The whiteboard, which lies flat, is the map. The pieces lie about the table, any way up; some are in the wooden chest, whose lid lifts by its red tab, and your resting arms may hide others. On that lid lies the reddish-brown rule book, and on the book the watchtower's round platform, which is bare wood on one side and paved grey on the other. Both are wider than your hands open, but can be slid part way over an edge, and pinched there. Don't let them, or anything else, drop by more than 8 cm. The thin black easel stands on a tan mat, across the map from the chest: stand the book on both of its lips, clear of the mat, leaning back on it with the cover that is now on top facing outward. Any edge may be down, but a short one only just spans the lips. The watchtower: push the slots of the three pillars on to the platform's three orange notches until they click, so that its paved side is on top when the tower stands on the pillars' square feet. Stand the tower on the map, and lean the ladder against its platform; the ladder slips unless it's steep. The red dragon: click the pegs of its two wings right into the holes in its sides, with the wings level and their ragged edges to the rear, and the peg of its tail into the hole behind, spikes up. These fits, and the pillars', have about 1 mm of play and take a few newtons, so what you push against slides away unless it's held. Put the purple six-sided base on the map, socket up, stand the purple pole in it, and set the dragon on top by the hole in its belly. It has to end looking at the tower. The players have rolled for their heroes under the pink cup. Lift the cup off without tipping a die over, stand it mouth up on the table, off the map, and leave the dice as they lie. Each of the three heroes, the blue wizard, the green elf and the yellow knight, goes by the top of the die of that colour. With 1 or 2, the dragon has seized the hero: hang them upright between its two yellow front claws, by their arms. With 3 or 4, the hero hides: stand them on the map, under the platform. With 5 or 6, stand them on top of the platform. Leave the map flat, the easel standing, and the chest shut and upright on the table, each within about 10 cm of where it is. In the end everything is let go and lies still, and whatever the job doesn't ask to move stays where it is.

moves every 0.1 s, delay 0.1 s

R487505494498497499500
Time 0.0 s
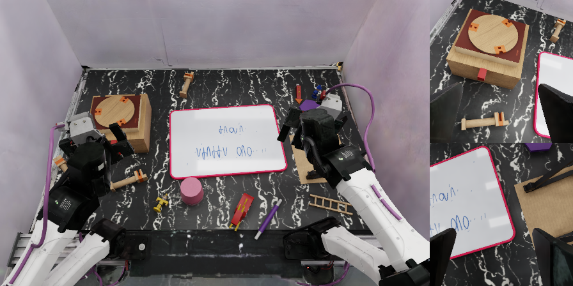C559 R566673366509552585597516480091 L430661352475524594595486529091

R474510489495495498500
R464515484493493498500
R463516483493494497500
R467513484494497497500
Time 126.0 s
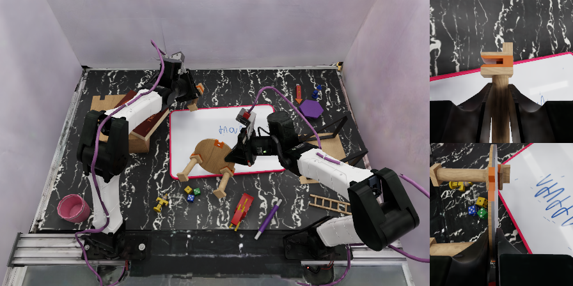C559 R512693354409537517532540586005 L488696420537559571587451495019

L522467449490498478490
L522468448490498478490
L522468448490499478490
L521469448490499479490
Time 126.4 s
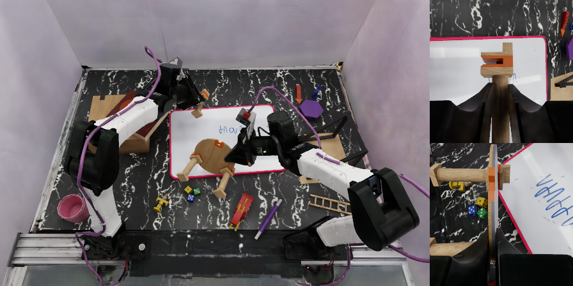C559 R512693354409537517532540586005 L492691409544558568579439501019

L521469448490499479490
L520470448489499479490
L520471447489499479490
L520472448488498479490
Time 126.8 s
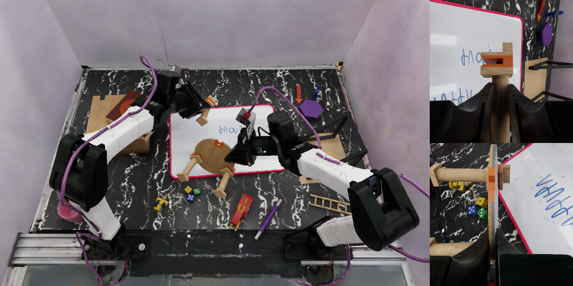C559 R512693354409537517532540586005 L497684396552556565568427508019

L519472448488498479490
L519472448488498479490
L518473448488498479490
L517474449488498479490
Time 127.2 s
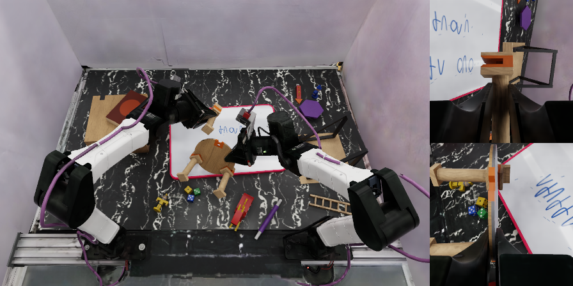C559 R512693354409537517532540586005 L503676381560552561554417517019

L516476453489499479490
L514478459490498481490
L512480466492498483490
L511481472494499485490
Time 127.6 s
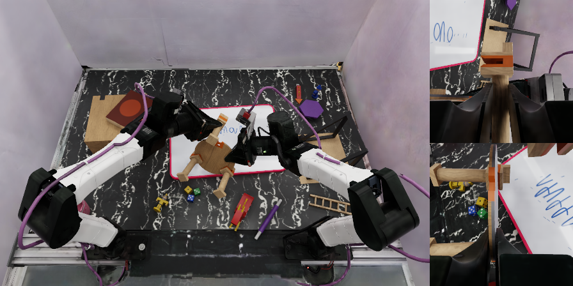C559 R512693354409537517532540586005 L507672368567548557541413526019

L508483477495498487490
L505486484497498489490
L502492487498498491490
L500497490499499493490
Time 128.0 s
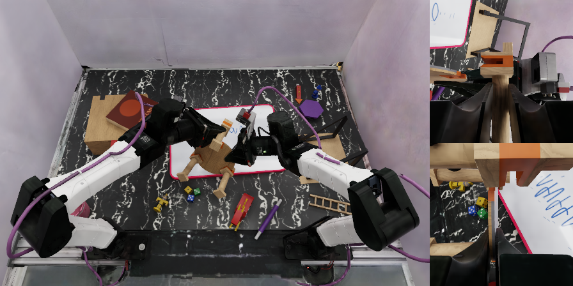C559 R512693354409537517532540586005 L509669363570546555535411530019

L499500490500499494490
L500500491500499495490
L500498490501500494490
L500497491501500494490
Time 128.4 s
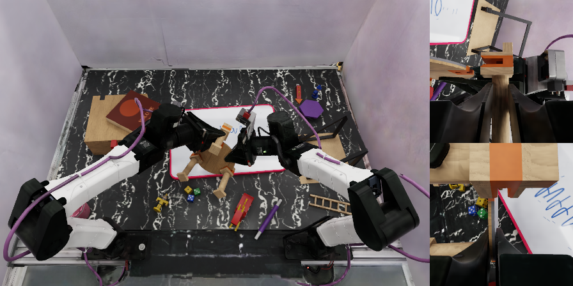C559 R512693354409537517532540586005 L509672361570546554533411532019

L500495493502500495490
L500493495502500495490
L501491496502500495490
L501492495502500495490
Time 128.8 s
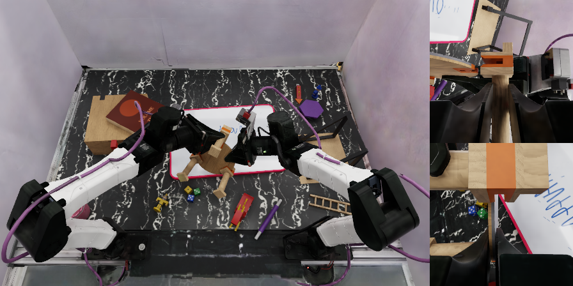C559 R512693354409537517532540586005 L509673360570546555533411532019

L500492495501499496490
L500493495501499496490
L501493496501500496490
L501495498
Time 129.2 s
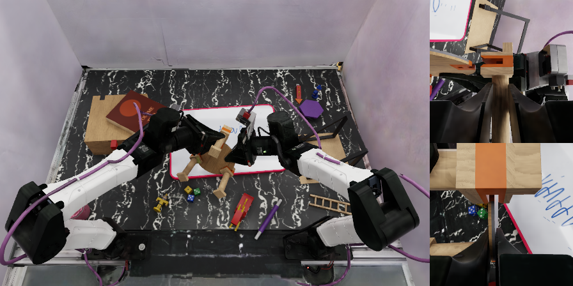C559 R512693354409537517532540586005 L509672359571543555530410532019

hold
hold
hold
L500502500
